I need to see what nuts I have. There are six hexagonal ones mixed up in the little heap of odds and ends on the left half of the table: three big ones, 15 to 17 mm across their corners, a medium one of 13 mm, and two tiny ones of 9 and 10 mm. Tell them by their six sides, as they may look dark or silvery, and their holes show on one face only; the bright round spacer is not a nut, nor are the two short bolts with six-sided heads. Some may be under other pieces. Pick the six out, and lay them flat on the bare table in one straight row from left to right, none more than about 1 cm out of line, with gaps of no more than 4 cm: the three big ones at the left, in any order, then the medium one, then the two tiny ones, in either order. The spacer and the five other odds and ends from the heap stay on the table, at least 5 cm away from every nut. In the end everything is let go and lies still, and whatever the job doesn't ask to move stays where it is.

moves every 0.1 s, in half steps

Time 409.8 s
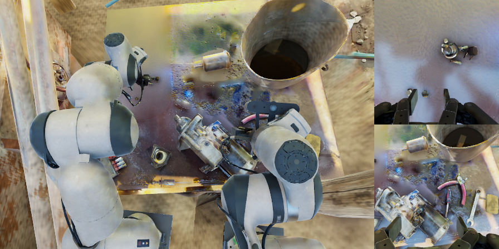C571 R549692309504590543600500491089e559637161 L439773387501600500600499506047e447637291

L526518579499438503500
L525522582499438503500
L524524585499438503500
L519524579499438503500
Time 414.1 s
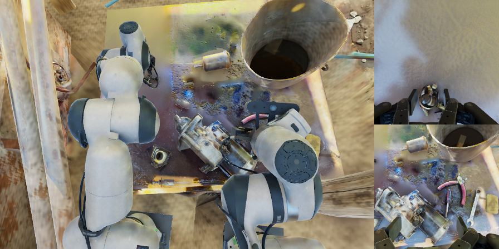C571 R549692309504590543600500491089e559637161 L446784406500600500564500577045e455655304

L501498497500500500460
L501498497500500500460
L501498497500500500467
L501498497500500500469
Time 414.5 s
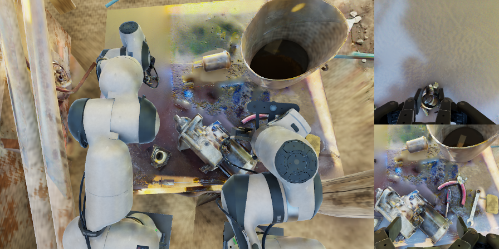C571 R549692309504590543600500491089e559637161 L446784406500600500564500576032e455655304

L501498497500500500469
L501498497500500500469
L501498497
hold
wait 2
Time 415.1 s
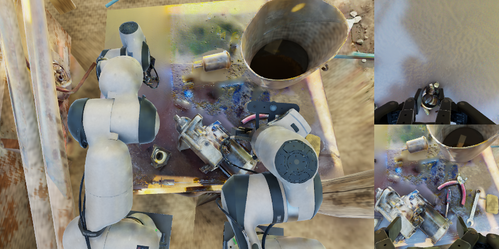C571 R549692309504590543600500491089e559637161 L446784405500600499564501577032e455655304

L500492500
L500484500
L501468502
L500456500
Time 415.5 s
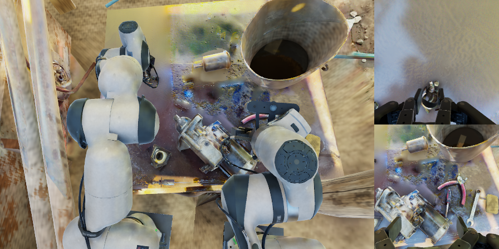C571 R549692309504590543600500491089e559637161 L446782406500600500564500576032e454654303

L500450500
L500450496
L516462491497506499490
L533476489496514500490
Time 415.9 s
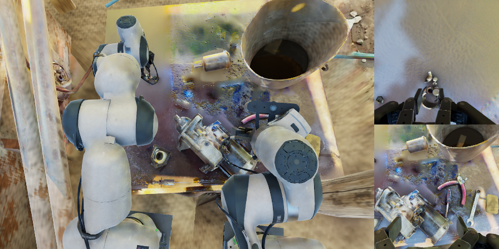C571 R549692309504590543600500491089e559637161 L447775406500600502565499576032e455650301

L560490485496520500490
L583498484496522500490
L579500486497522502490
L580500488498522501490
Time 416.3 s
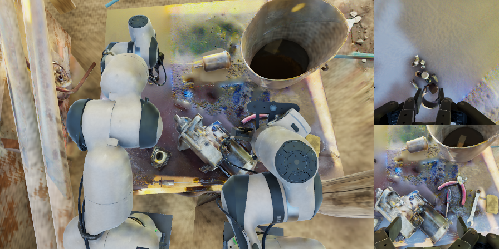C571 R549692309504590543600500491089e559637161 L459775405500600501571500570032e458649300

L579500490498522501490
L567500493498518501490
L559506495498520501490
L548510496498522501490
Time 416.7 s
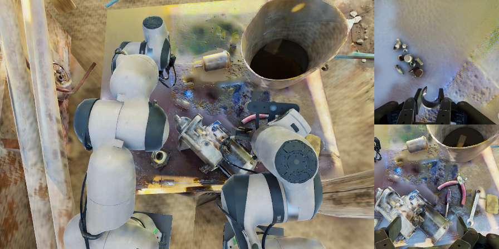C571 R549692309504590543600500491089e559637161 L470775403500600500577500564032e462649299

L531510499498518501490
L514520501500522500490
L500528504500524500490
L495536507500520500490
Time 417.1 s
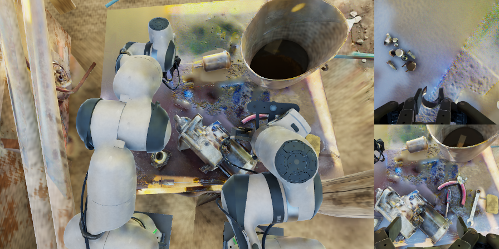C571 R549692309504590543600500491089e559637161 L474776402499600499582501558032e463649299

L494538510500514500490
L494538515502510499490
L496538518502508499490
L496536518502508499490
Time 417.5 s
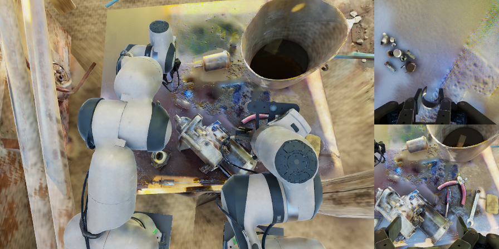C571 R549692309504590543600500491089e559637161 L473779401499600499583501556032e463650300

L497534520502508499490
L497532520503506498490
L498530522503506498490
L498524522503506498490
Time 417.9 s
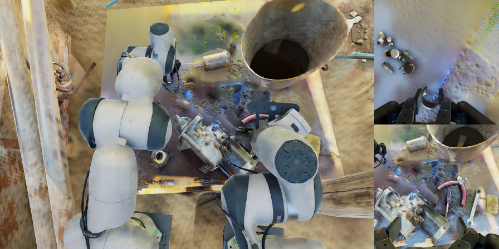C571 R549692309504590543600500491089e559637161 L473781401499600499583501555032e463651301

L497520520502506499490
L497518520502506499490
L497516520502506499490
L497516520502506499490
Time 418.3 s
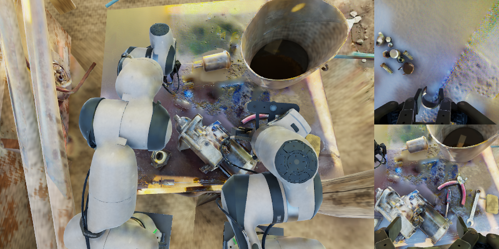C571 R549692309504590543600500491089e559637161 L473782401499600499584501554032e463652301

L499516519
L500512516
L502508512
L504502507
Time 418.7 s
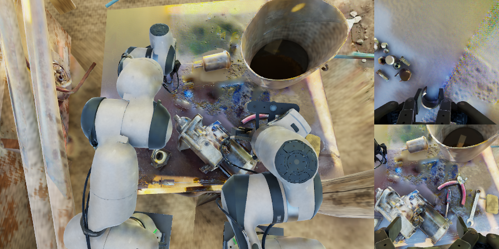C571 R549692309504590543600500491089e559637161 L473784403499600500585501553032e463654302

L504498503
hold
L503498496
L503498496
L502498495
L502498495
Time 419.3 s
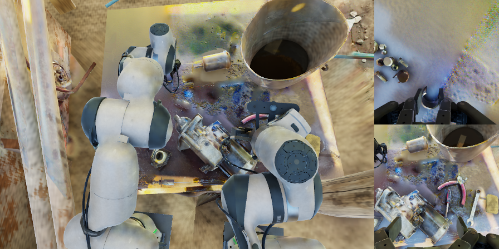C571 R549692309504590543600500491089e559637161 L473784404499600500585501553032e463655303

L500498496
L500498496
L500498496
L500498496
L500498496
L500498496
L500498496
L500498496
L500498496
L500498496
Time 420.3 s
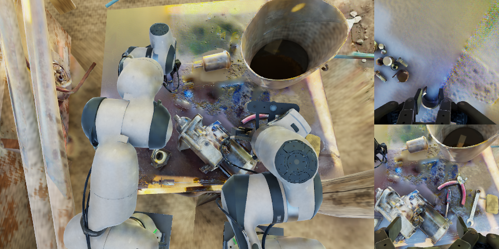C571 R549692309504590543600500491089e559637161 L473784404499600500585500553031e463655303

L500498496499500498514
L500498496499500498509
L498498497500500500509
L498496497
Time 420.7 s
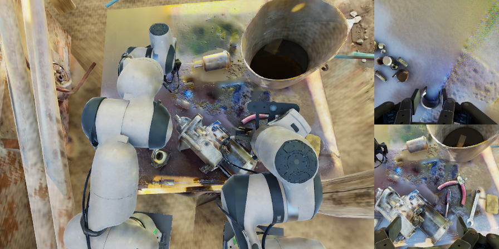C571 R549692309504590543600500491089e559637161 L473784404500600500585500553040e463654302

L498478497
L498460497
L494450497500516500500
L488448495500532500500
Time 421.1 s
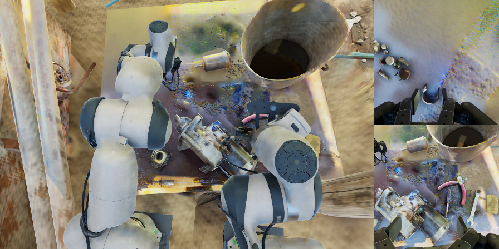C571 R549692309504590543600500491089e559637161 L473780404500600500587499550040e462653302

L478464494498544501464
L467482491499548503464
L456496490499550503467
L447502491500552504477
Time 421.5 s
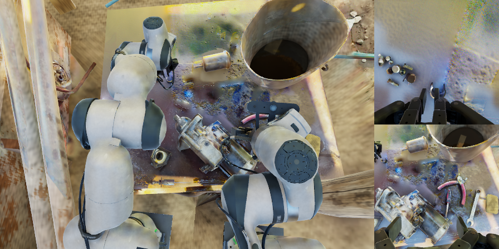C571 R549692309504590543600500491089e559637161 L470776403501600499596499528012e459650300

L441502492502554503488
L437500494502554503500
L435498495504554503500
L434496496504554503500
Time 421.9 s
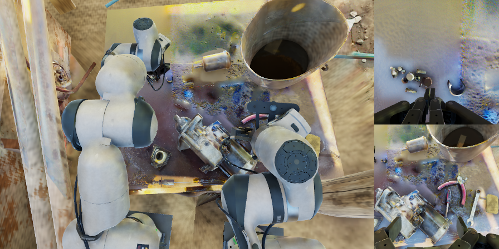C571 R549692309504590543600500491089e559637161 L460777401502600498600498501005e454649300

L435496497504554503500
L435498497506554503496
L440500499506554503514
L443500500506554503500
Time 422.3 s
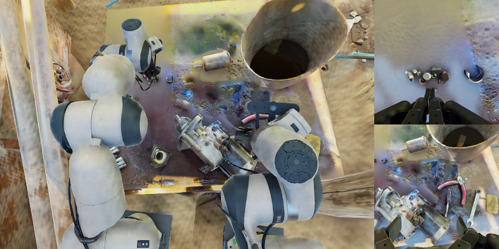C571 R549692309504590543600500491089e559637161 L451776400502600498597498474008e448647300

L450500500505554504500
L455502502505554504491
L467508502506554503486
L477514504506554503488
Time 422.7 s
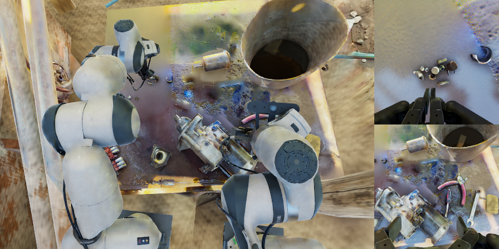C571 R549692309504590543600500491089e559637161 L445777400502600498586498449005e444647300

L485524506506554503500
L490530508505554504500
L493536513505538504500
L495544519504522503500
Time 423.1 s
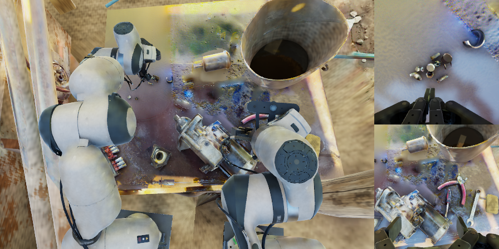C571 R549692309504590543600500491089e559637161 L444779399501600498572497430005e442647300

L496548521505510502496
L494550522506506503514
L493544520506504503500
L491536517505502504500
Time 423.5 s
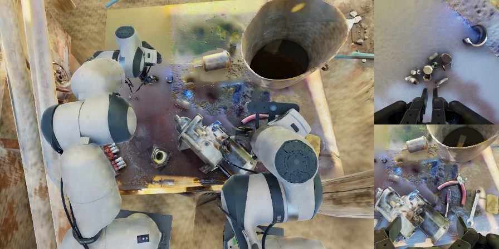C571 R549692309504590543600500491089e559637161 L445783398502600498570497429016e442649301

L491526517505502504492
L490520519505502504486
L491518521506502503513
L491518521506502503523
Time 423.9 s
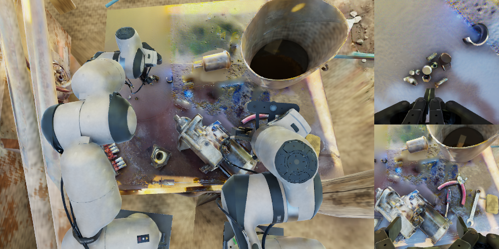C571 R549692309504590543600500491089e559637161 L445784398502600497570497428009e442650301

L491518521506500503524
L492518518505500504515
L496516518504500503506
L503512519
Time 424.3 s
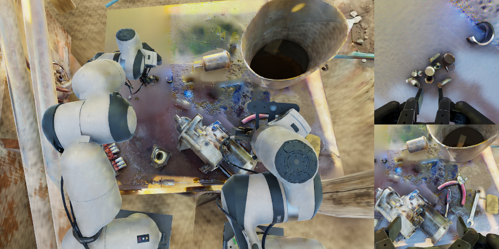C571 R549692309504590543600500491089e559637161 L444786399501600499569499427029e441651302

L509506520
L512502521
L513500520
L512498518
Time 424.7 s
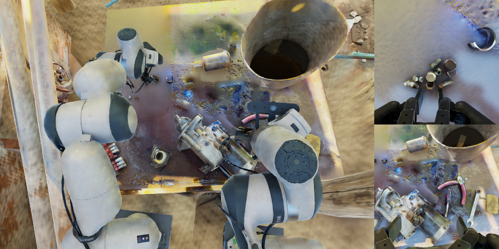C571 R549692309504590543600500491089e559637161 L445786401501600500568499427029e441652303

L514500517
L513500516
L511500512
L508500507497496504500
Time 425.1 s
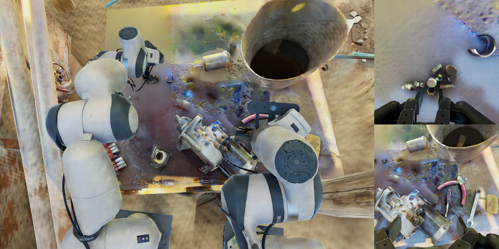C571 R549692309504590543600500491089e559637161 L447786403502600501568500426029e442653303

L505500504497496504500
L504500503497494504500
L504500503497494504500
L502498503497494504500
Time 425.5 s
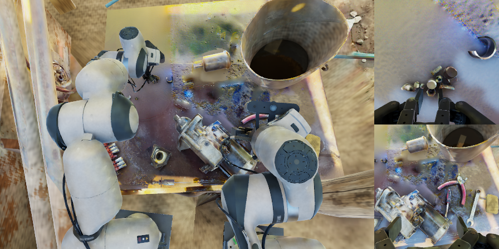C571 R549692309504590543600500491089e559637161 L447786403501600501568500427029e442654304

L501498502497496502500
hold
hold
L496500497
